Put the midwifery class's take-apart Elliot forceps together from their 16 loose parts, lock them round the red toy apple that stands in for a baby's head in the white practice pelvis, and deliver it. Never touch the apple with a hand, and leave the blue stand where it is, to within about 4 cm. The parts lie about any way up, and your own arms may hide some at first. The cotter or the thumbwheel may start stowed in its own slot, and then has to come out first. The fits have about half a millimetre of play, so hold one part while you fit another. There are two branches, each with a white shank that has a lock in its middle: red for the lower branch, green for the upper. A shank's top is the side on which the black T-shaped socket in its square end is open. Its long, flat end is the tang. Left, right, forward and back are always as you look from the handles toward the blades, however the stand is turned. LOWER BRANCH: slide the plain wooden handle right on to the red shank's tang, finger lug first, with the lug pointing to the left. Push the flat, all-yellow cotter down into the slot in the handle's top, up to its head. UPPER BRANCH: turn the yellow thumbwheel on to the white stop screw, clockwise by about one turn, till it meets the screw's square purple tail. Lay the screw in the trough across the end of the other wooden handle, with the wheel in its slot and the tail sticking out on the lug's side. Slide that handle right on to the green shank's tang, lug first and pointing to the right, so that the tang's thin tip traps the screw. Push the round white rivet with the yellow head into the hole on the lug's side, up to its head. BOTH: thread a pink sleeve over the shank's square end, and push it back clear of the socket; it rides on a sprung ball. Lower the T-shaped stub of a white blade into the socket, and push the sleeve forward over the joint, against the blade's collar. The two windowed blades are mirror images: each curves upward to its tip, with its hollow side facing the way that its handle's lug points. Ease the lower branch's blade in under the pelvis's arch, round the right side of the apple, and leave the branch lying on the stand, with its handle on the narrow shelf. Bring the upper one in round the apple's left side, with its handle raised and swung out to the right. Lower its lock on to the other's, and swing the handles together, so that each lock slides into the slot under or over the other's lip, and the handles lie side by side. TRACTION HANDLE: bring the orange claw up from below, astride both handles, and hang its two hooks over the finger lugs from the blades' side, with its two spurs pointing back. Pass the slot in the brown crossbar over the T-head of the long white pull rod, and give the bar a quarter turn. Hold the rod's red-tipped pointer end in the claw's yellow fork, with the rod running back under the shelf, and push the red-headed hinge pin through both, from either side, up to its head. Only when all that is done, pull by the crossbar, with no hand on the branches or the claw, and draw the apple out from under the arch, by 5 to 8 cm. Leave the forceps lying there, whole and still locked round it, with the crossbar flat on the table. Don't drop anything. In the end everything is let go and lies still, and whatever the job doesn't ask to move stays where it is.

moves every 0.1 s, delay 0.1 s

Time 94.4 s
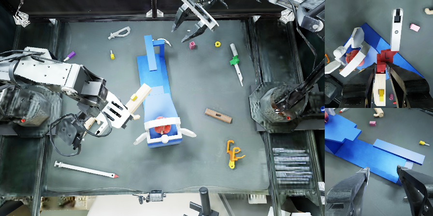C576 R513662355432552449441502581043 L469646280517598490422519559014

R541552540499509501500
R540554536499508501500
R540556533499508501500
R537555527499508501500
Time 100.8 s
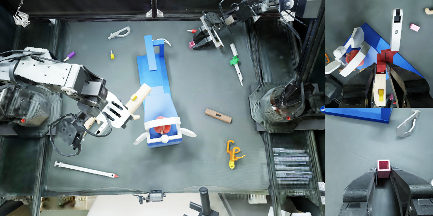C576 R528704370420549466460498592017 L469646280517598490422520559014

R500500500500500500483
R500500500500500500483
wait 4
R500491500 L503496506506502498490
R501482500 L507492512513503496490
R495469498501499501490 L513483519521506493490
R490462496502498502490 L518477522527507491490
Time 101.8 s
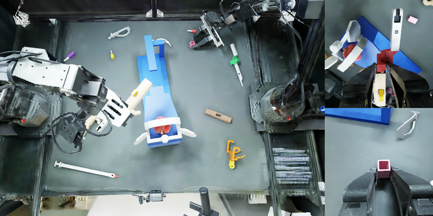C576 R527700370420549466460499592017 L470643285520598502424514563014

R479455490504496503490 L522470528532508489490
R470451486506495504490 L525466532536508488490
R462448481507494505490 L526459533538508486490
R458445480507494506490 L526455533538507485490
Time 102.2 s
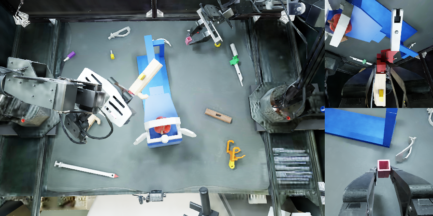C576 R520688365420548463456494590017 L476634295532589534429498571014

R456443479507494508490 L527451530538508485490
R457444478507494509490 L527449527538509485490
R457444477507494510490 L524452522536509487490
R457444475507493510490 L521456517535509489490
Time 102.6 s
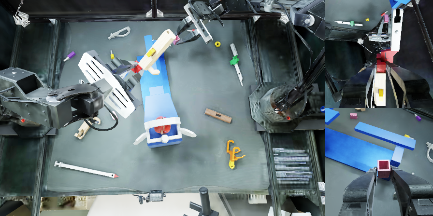C576 R505669354420543459448484584017 L486615307550555566434475571014

R457444472506493510490 L516465511530508492490
R458444469505493511490 L512471507525508494490
R460445466504493511490 L507482502516505497490
R461445464504493512490 L502488500508503498490
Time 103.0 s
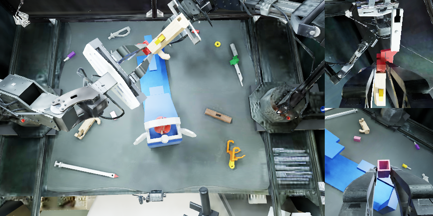C576 R491654342420537453443475578017 L491606311559532574437460567014

R462446462503492512490 L499492500504501499490
R463446461502492513490 L499495499503501500490
R464449460501492513490 L499496499503501500490
R465453461501492512490 L499496499503501500490
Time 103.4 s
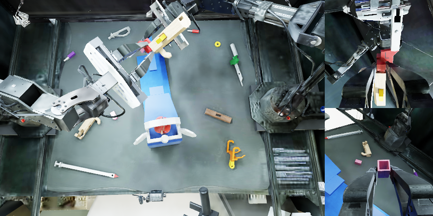C576 R479639327421527445438465571017 L491606311559531575437460566014

R471463467500493510490 L499496499503501500490
R475471474500495509490 L499496499
R489472486499498506490 L499496499
R500473495500499504490 L498497499
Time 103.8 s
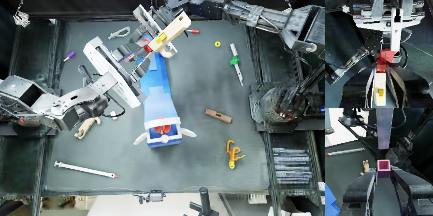C576 R471631316424520438436460566017 L491605311559530575437459566014

R503477500 L499497499
R502480502 L499497499
R501484503 L499497499
R501485504 L499497499
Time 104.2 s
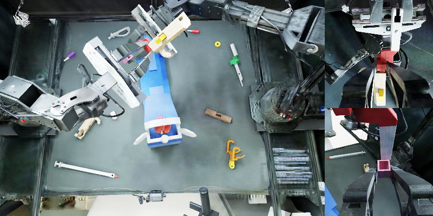C576 R472629315424520438435460565017 L491605311559529575438458566014

R501484504 L499497499
R501486504 L499497499
R500486504 L499497499
R501485504 L499497499
R501485504
R500486504
R500486504
R500486504
R500486505
R500486504
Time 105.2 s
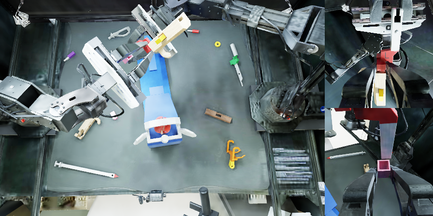C576 R472628315424520437436460565017 L491605311560529575438458566014

R500488504
R501492503
R500497502
R500497501
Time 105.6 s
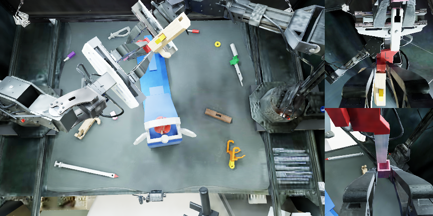C576 R472626316424519438437459565017 L490605310560529575438458566014

R500497501
R500497501
R500498501
R500498502
R500499502
R500499502
R500498501
R500499502
hold
R497502494498498502490 L499500498
R495505487496496505490 L497498496
R495506488496496504490 L497498496
R496509491497497501490 L498498498
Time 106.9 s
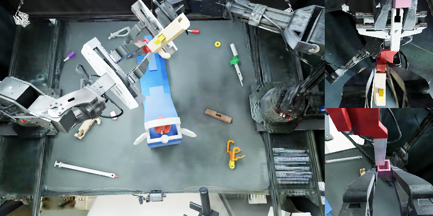C576 R471624314424513436438456565017 L490604310560529575438458566014

R500506497499499500490 L499498500
R503502502
R502502502
R501503501
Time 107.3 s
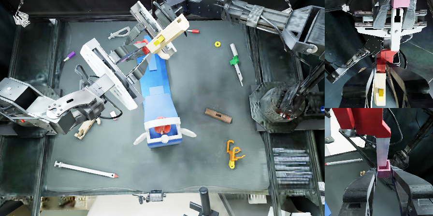C576 R471624314425513435437456565017 L490604310560529575438458566014

R501504500 L500498500
R501504500
R501503500
R501503500
R501504500
R500504500
R501503500
R501503501
R501503500
R501503500
R500504500
R497508496499500498490
R494511491498500497490
R494511492498499498490
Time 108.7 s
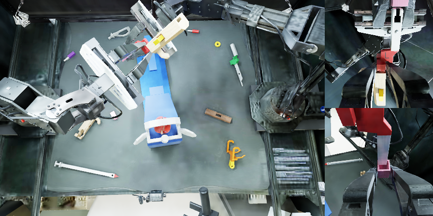C576 R471624314424513436438456565017 L490604310560529575438458566014

R496511493498499498490
R500505497
R503500500500500500490
R503500501
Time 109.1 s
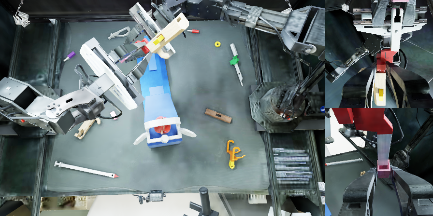C576 R471625313424513436437457565017 L490604310560529575438458566014

R502501499
R502502500
R502502500
R502502500
R501502499
R501503499
R501502499
R501502499
R501503499
R501502499
R501502499
R501501499
hold
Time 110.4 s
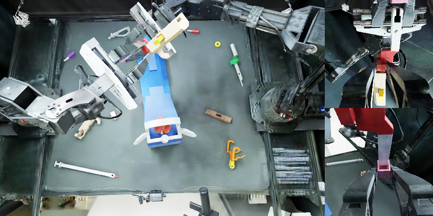C576 R471625313424513436437457565017 L490604310560529575438458566014

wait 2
R499496495500499501490
R498493492501498501490
R498494492
R498495493
R500498499500500500490
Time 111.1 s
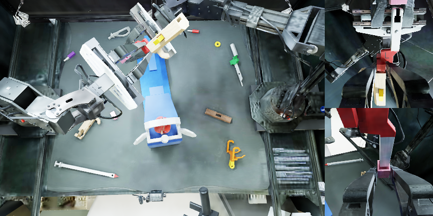C576 R471624313425513435437457565017 L490604310560529575438458566014

R501502503499501499490
R502500503
R503498502
R504494501
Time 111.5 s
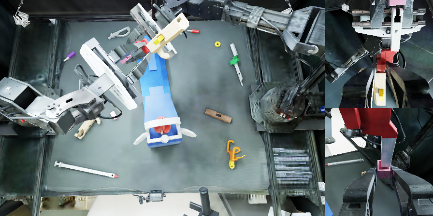C576 R472624313425513435437457565017 L490604310560529575438458566014

R505493501
R504495501
R502498502
hold
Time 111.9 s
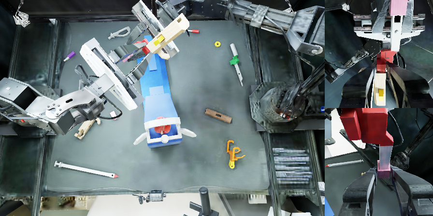C576 R473622313425512436437457565017 L490604309560529575438458566014

hold
R500502501
R500502502
hold
R500502501
hold
hold
R500502501
hold
R500502501
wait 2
R502498501
R504496500
R505493499
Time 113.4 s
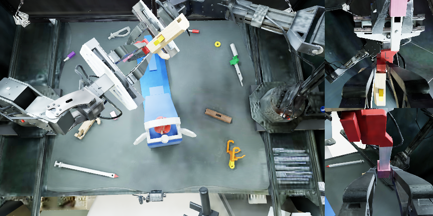C576 R473622312425513435437458565017 L490604309560529574438458566014

R506491499
R506491499
R506490498
R504494499
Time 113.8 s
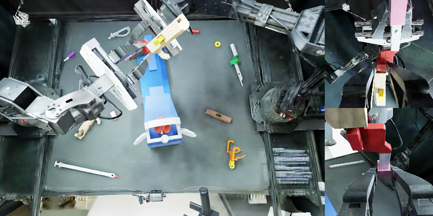C576 R475619312424513436437458566017 L490604309560529575438458566014

R503495498
R502498499
R502498499
R501499499
hold
hold
R501499499
R501498499
R501498499
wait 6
R502498499498499501490
R503496498496498503490
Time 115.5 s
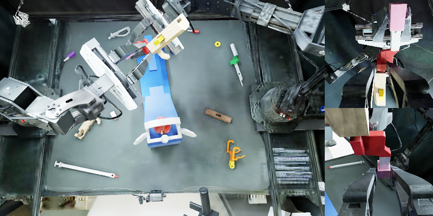C576 R475618312425512435437458565017 L490604309560529574438458566014

R506491498497498502490
R507487498
R509483498 L498501501
R511479498 L498502501
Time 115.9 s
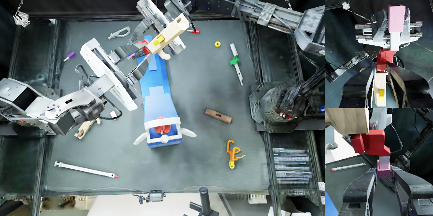C576 R477617312425511434436460566017 L490603309561528574438458566014

R509483498 L498502501
R504490498 L499503501
R501495499 L499501501
R500496499 L499501501
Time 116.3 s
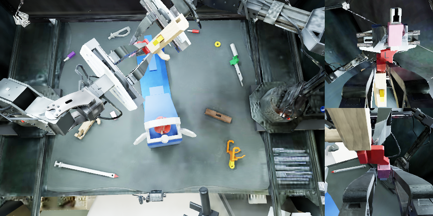C576 R479613312425510434437459566017 L490603309561528574438458566014

R500497499 L499502501
R500496499 L499502501
R500497499 L499502501
R500497499 L499502501
R500498499 L499501501
R499498499 L499502501
R499497499 L499501501
R499498499 L499502501
R499498499
R499499499
R499498499
R499498499
R499498499 L499502502
R499498499
R499498499
R499498499
R499497499
R499498500
hold
R499498499
R500500499
R500502500
R500502500
R500503500
R500503500500500500516
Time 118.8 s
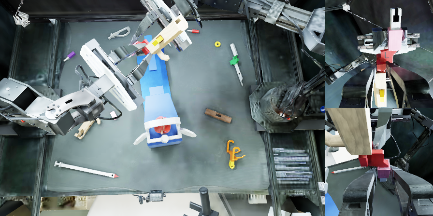C576 R479612312426509434437459566017 L490604309560529574438458566014

R500503500500500500516
R499503500500500500513
R499503501 L501499497
R499504501 L501499496
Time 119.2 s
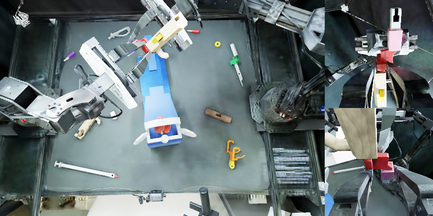C576 R480612312426509433436458565032 L489604310559529575437458565014

R499503501 L501499496
R498504502 L501499496
R498504502 L501499496
R498504501 L501499497
R498503501 L501499497
R498503501 L501499497
R505504508 L501499497
R513504514 L500500497
R520503522 L500500497
R522505527499503498500 L500499498
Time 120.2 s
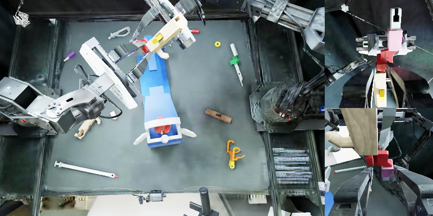C576 R484611315426509433436458565032 L490604310559529575438458566014

R520514536498507496500
R516524543498510494500
R512536550497514492500
R509544553496517491500
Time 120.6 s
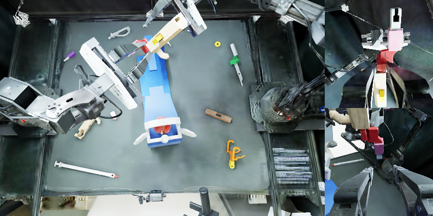C576 R490616328421511440441462571032 L490604310559529575438458566014

R507552553495519489500
R507557553495520488500
R509560550495519488500
R512561549494519488500
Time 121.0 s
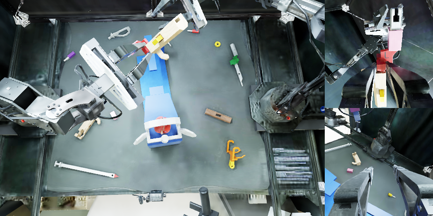C576 R492631346411519459455471584032 L490604309560529575438458566014

R514563546494519488500
R516565543495519487500
R518566540495518487500
R520566538495518487500
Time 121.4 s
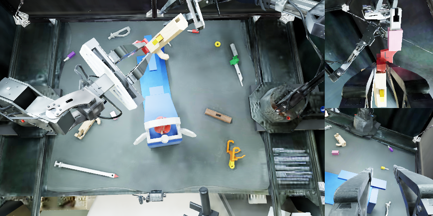C576 R497649362407529478472479594032 L490604309560529575438458566014

R522568534495517486500
R524569531494517486500
R523570526495516486500
R523571522495515486500
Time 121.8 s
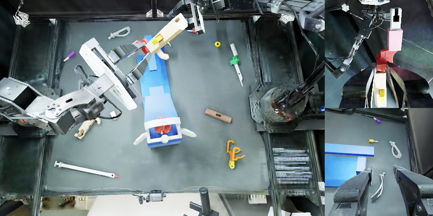C576 R504670374410542495489486598032 L490604309560529575438458566014

R513565514496511488500
R505558509496509490500
R494545503497505494500
R487536497498501496500
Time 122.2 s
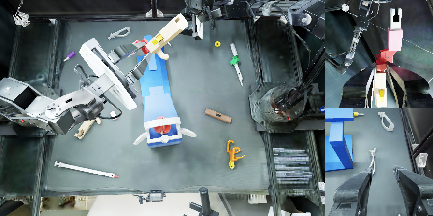C576 R507687380414552505500490600032 L490604309560529575438458566014

R488523494
R493513496
R498508498
R499507498
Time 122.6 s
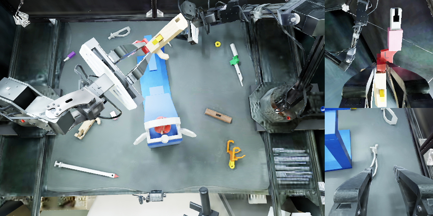C576 R504691379415552504499491600032 L490604309560529575438458566014

R499507498
R499507498
R499507498
R500507498
R499508497
R500507498
R499508497
R500508498
R499507498
R499508497
R500508498
R499507498
R500507498
R500507498
R495510494500503500500
R490513490500507501500
R487517484499509501500
R486519481498509500500
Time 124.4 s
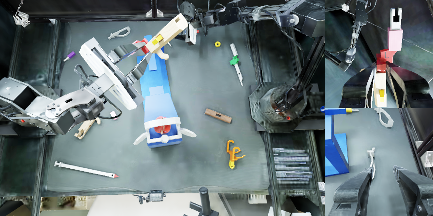C576 R501691379414550510505489599032 L490604309560529575438458566014

R493517486498506499500
R499515490498503498500
R503513493498501498500
R504512495498500498500
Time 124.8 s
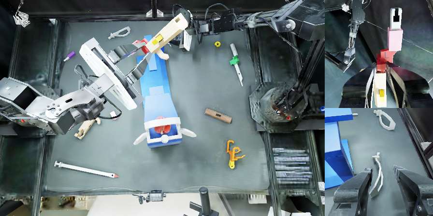C576 R498692376414548516512489599032 L490604309560529575438458566014

R504512495498499497500
R503512494498499497500
R504512495499499497500
R504512495
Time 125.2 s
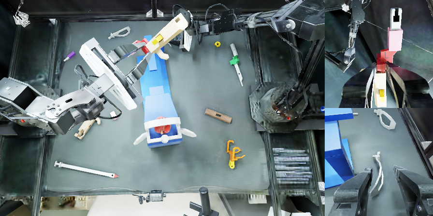C576 R498693375414548516512490599032 L490604309560529575438458566014

R503511494
R504511495
R503511495
R503511495
R503511495
R504511496
R503511495
R504512495498500498500
R503511495
R504512495499499497500
R504512494499499497500
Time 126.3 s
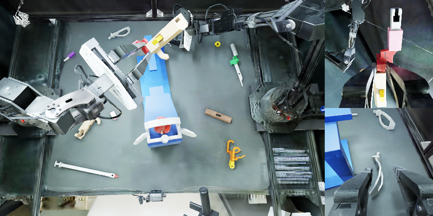C576 R498693376414548516513490599032 L490604309560529575438458566014

R504512494499499497500
R501514495
R498516496
R498519497
R496518497
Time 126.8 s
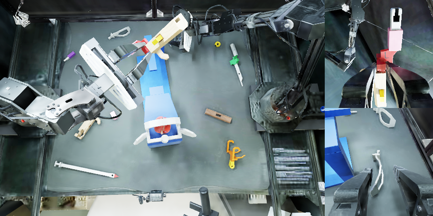C576 R498695376414549516513491599032 L490604309560529575438458566014

R495518496
R495518496
R497514496
R497509495
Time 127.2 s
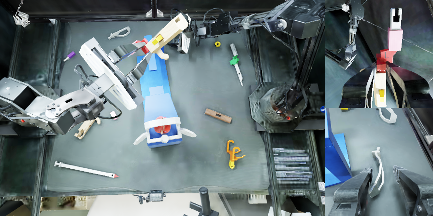C576 R497698376415549516513491599032 L490604309560529575438458566014

R499507495
R499507495
R499507496
R499507495
R499508495
R499507495
R499507495
R499507495
R499507495
R498507495
R499506496
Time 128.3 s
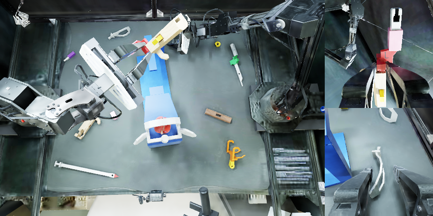C576 R497699376415550516513491599032 L490604309560529575438458566014

R500504498
R500503498
R500502498
R500502498
R500503498
R500502498
R500502498
R500503498
R500503498
R500503498
R501503499
R500503498
R501502499
R501502499
R501502499500500500468
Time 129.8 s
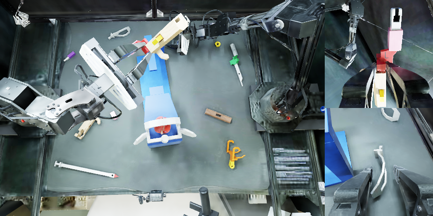C576 R496700375415550515512491599032 L490604309560529575438458566014

R500502498500500500468
R500502499500500500481
R501503498
R501502498
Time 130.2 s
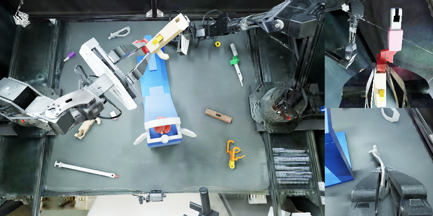C576 R496700375415550515512490599004 L490604309560529575438458566014

R501503498
R501503498
R501503498
R501503498
R501503498
R501502499
R501503498
R501503498
R501502498
R501503499
R501503498
R501502499
R501502499
R501502499
R502494499
R504487500
R509481502
R513475505
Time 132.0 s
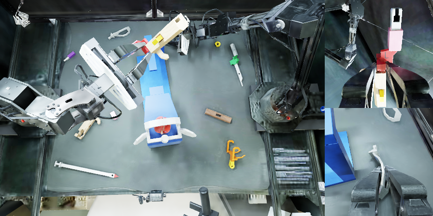C576 R496699374415550514511491599004 L490604309560529575438458566014

R517475508
R518476509
R513483506
R507489504
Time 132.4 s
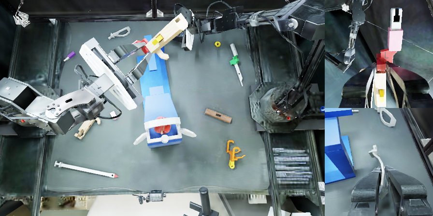C576 R501691376415550514511490599004 L490604309560529575438458566014

R504495501
R503495502
R503495501
R502495502
R503494503
R503495502
R503494503
R503494503
R502494502
R503494503
R503494503
R499488507499502502497 L497503504494497497490
R495481512498503503497 L494505508488493493490
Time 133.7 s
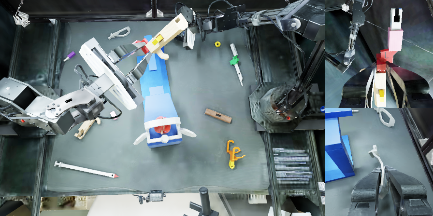C576 R501692376415551514510491599004 L490604309560529575437459566014

R493464517497504506497 L489508513482489488490
R494450522495506509497 L485507518478485485490
R496433521492509514497 L482509521475482484490
R497424518489511516497 L480511523473480483490
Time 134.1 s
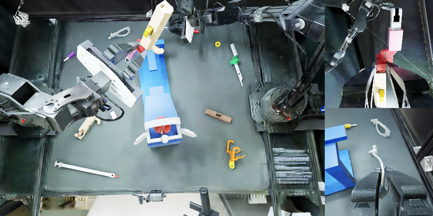C576 R498679380412545514517503598004 L485607313554538575422489561014

R496418509486511519497 L480512522473479482490
R496417502485511520497 L479511522473478481490
R496417494482510521497 L479513520475477482490
R495418488479509523497 L479512520475477482490
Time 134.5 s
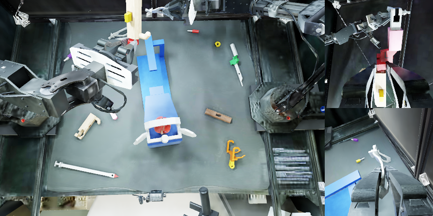C576 R497657381407531518527526593004 L479611318546548575411522540014

R494420480477507524497 L479514519475476482490
R493422474474505524497 L479515519476475482490
R495431468472502523497 L479515518476474482490
R497436466471501523497 L479516516477474483490
